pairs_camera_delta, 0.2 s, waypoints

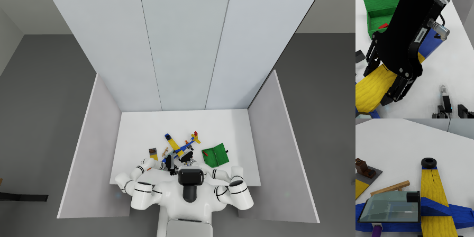R 39 299 1486, -35 -11 93, 81 -53 25, 50. L -8 411 1463, 59 38 71, -1 89 -46, 26. Camera 1522, -2 -46 -89

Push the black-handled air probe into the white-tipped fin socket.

R: position x=+0 y=+0 z=+0 grip=-42 | L: position x=+5 y=+2 z=+4 rotation rx=+0.0 ry=+0.0 rz=+0.1 grip=-6
